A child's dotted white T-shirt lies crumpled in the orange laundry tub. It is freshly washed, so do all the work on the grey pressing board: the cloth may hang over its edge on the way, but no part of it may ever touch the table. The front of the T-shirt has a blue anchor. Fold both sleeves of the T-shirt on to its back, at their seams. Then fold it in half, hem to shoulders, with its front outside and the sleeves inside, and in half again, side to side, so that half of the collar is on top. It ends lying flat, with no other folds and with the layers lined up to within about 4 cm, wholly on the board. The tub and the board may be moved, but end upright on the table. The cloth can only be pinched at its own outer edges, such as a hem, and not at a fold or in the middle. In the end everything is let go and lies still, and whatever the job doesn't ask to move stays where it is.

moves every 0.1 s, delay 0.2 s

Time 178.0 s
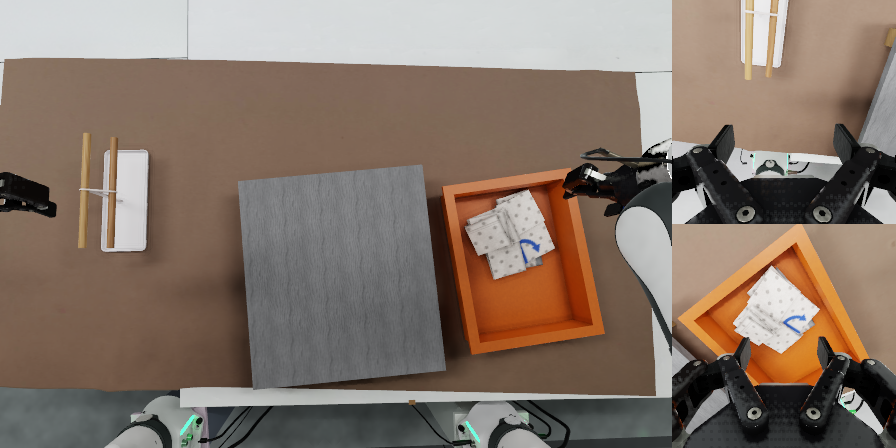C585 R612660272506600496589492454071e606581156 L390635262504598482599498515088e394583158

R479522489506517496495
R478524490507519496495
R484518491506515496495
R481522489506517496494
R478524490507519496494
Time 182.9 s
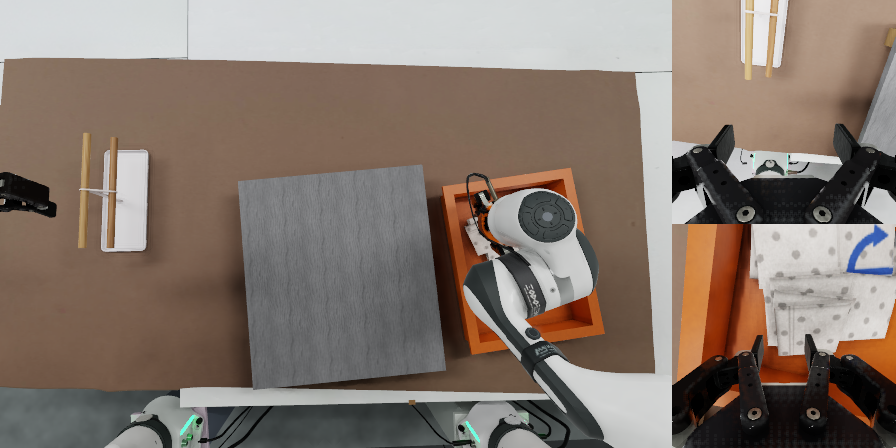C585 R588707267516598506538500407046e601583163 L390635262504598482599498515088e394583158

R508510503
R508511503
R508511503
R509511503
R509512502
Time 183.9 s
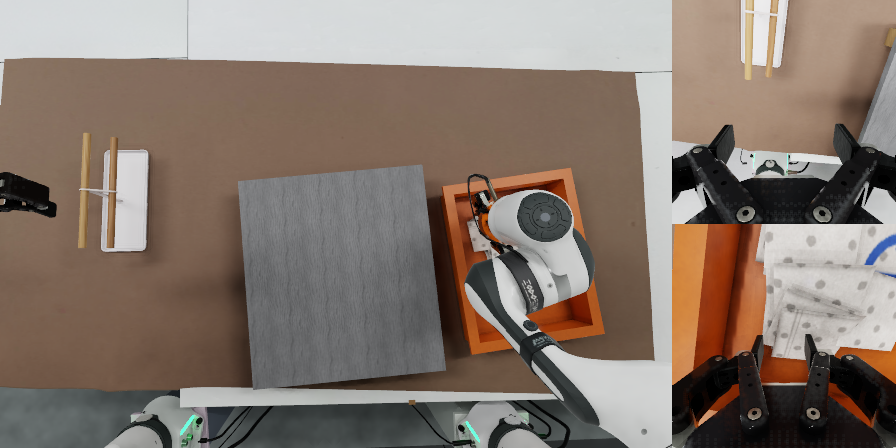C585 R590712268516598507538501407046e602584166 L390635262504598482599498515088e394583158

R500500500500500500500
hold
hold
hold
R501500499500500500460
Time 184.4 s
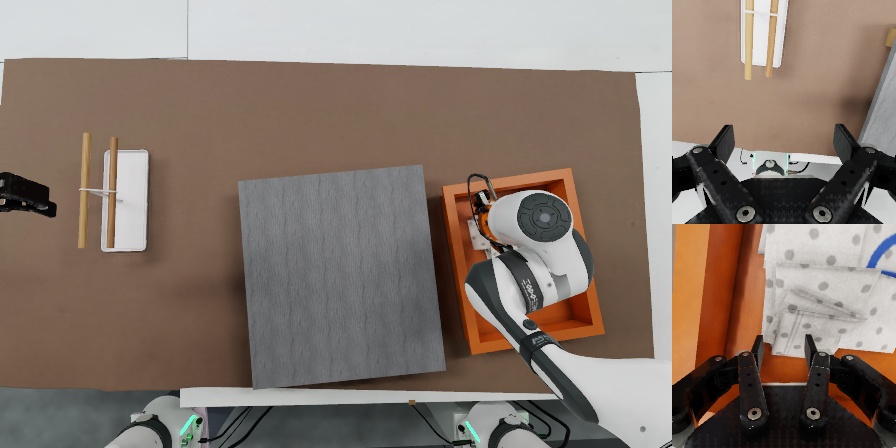C585 R590712269516598508538501407046e602584166 L390635262504598482599498515088e394583158

R501500499500500500460
R501500499500500500460
R502502498499500500473
R502502499499500500489
R501501499499500500489
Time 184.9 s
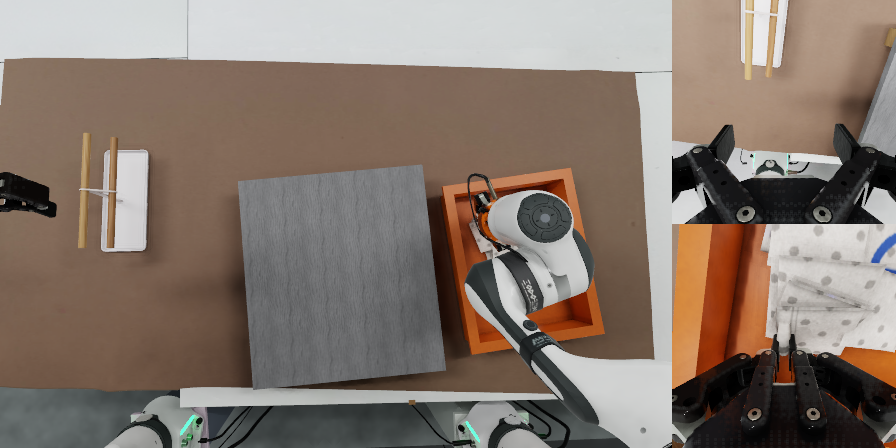C585 R589712269516598508538501408011e602584166 L390635262504598482599498515088e394583158

R501501500500500500489
hold
hold
hold
hold
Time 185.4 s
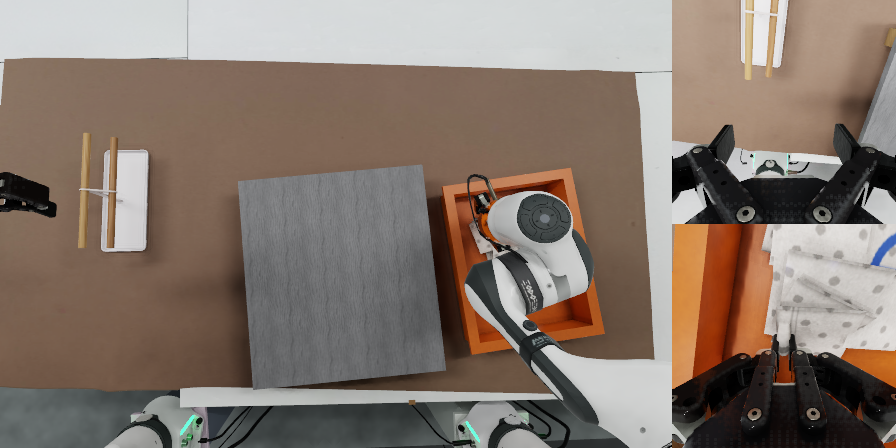C585 R590712269516598508538501407011e602584166 L390635262504598482599498515088e394583158

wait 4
R502493498
R505485495
R511466488499499499490
R517448480
R520430473500497499490
R520418469502496501490
R513436472502496502490
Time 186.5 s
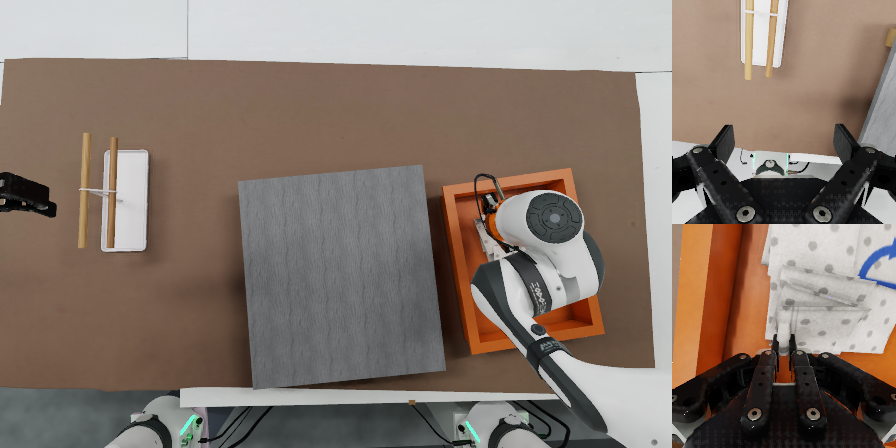C585 R594704267519598508538500408012e602583159 L390635262504598482599498515088e394583158

R511437471504493503490
R510437472507491504490
R510429473509488504490
R511421472512486504490
R510416470513485504490
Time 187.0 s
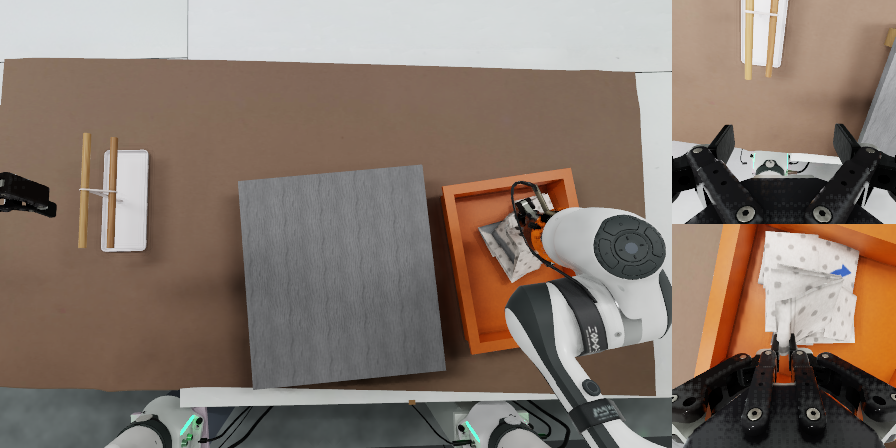C585 R600680262517597516546507411012e604581138 L390635262504598482599498515088e394583158

R508416469514484504490
R506418469515484504490
R505420470515484504490
R503421472513484504490
R501421474511485504490
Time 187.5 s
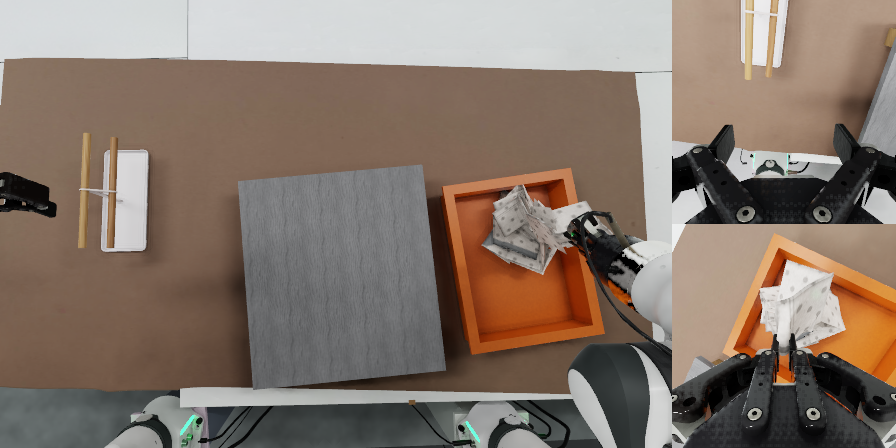C585 R606650257511592537560523424012e608584115 L390635262504598482599498515088e394583158

R498419479508485505490
R496416484506485505490
R494414489505485506490
R493414492504485506490
R493414493504485506490
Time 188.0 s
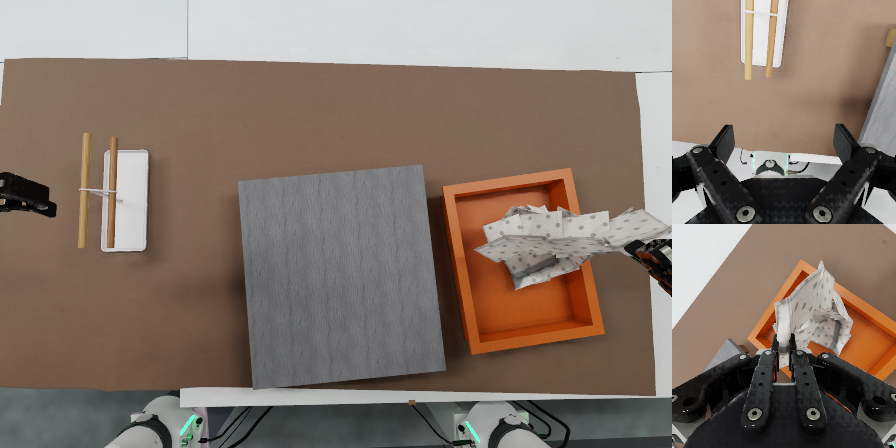C585 R609622252502587549570534437012e613590102 L390635262504598482599498515088e394583158

R493414493504485505490
R492414494504484505490
R490415496504484505490
R481419494504484505490
R473422491504484506490
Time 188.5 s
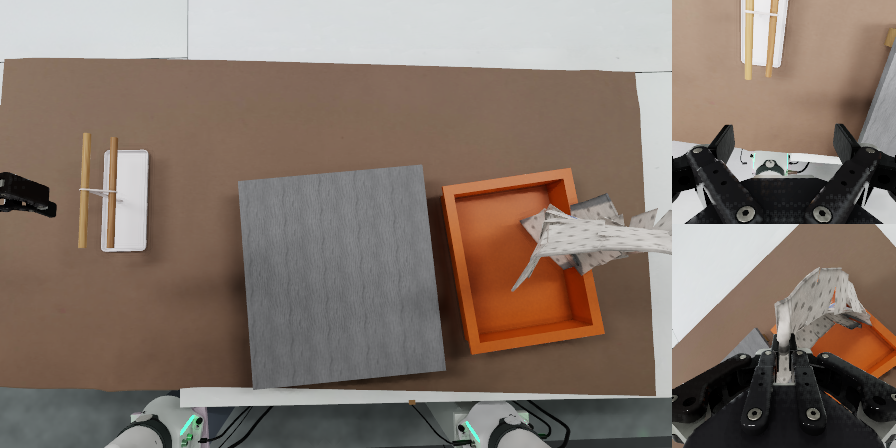C585 R610593249490583555577541451012e617589104 L390635262504598482599498515088e394583158

R459428484504483507490
R449432477504483508490
R442439472504483508490
R438445468505483508490
R439460468504484507490
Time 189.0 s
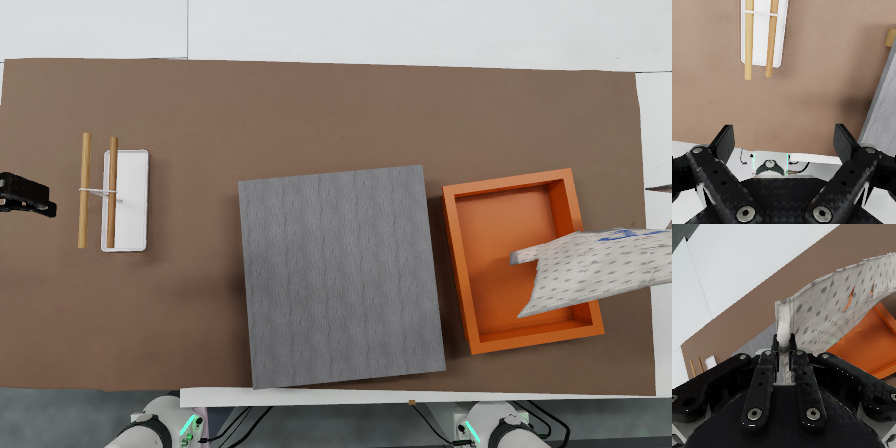C585 R599569244475578557580550466012e620587109 L390635262504598482599498515088e394583158

R442473468503485506490
R445483467502487506490
R460489472501490505490
R461492469502491505490
R458494466502491506490
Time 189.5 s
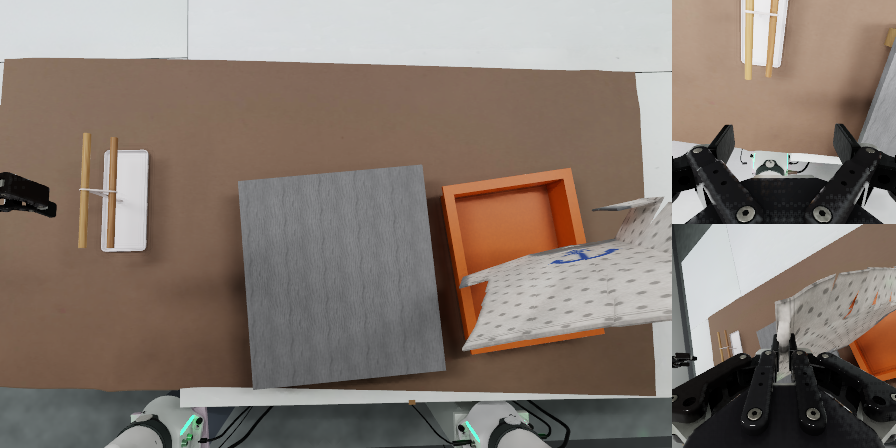C585 R581560237462574556580556480012e621588109 L390635262504598482599498515088e394583158

R452497462502490507490
R459497467502491506490
R461498468503492506490
R464498470503493507490
R465498471503493507490
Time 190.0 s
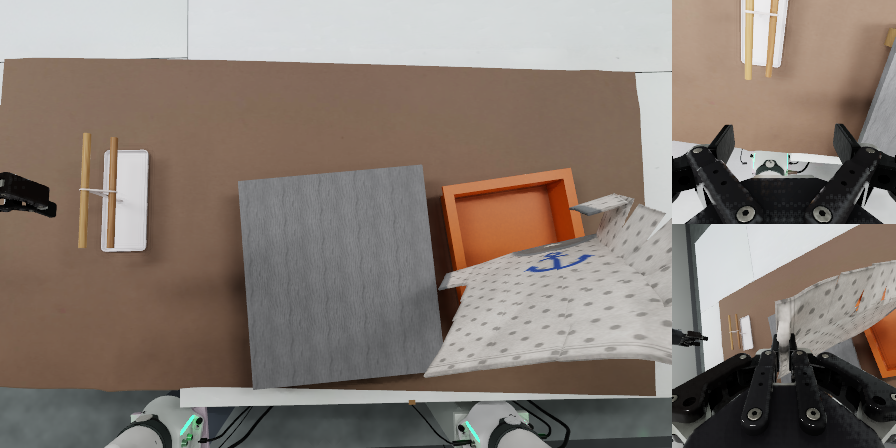C585 R569559230455572553580559488012e622589107 L390635262504598482599498515088e394583158

R468498472502494506490
R473498474502494505490
R477497477502495505490
R480497479502496505490
R481497480502496505490
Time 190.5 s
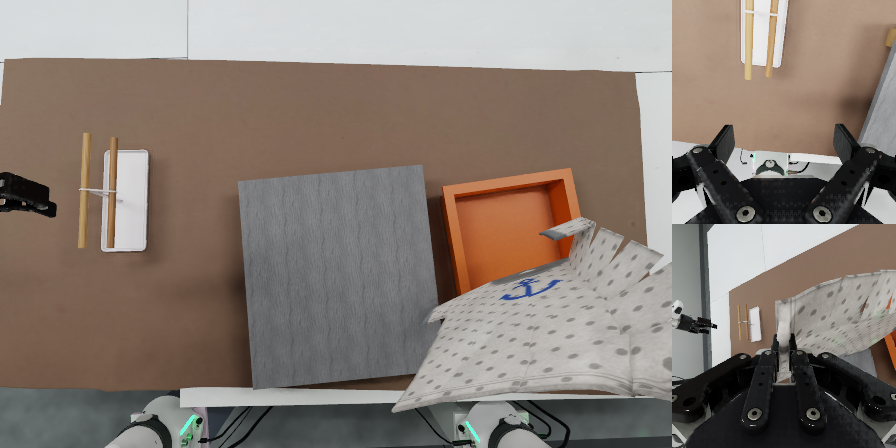C585 R560560226450570552579561493012e623590104 L390635262504598482599498515088e394583158

R482497480501496505490
R482496480501496505490
R482496480501496505490
R484496481502497504490
R486496482501497504490
